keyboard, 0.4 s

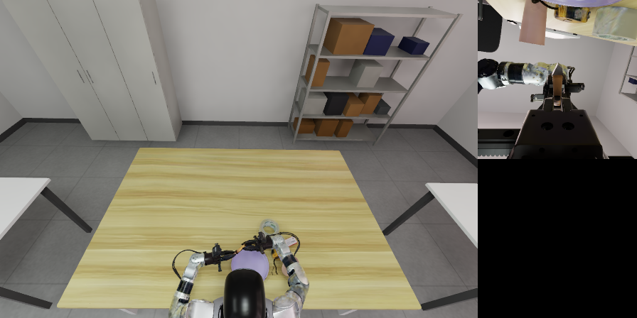R 43 935 365, -97 -17 -19, 22 -17 -96, 15. L -7 977 346, 97 6 22, -23 17 96, 8. Camera 1144, 1 71 71, 100 -2 0

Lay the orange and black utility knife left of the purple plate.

R> z25 L> d1 f1 j1 x8
